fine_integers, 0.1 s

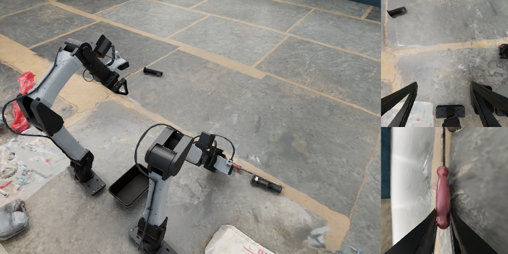R 453 -188 20, 69 -28 -66, -72 -17 -68, 23. L 273 255 310, 46 -1 -89, 0 -100 2, 98. Camera -164 -534 937, 53 47 -71, 67 -75 0
45330,-18850,2040,-19029,18004,-10947,2348,27313,25472,31004,30369,28,7408,9820

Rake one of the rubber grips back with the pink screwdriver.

45831,-18688,2712,-18682,17898,-11104,0,27311,25472,31006,30368,29,7408,9820
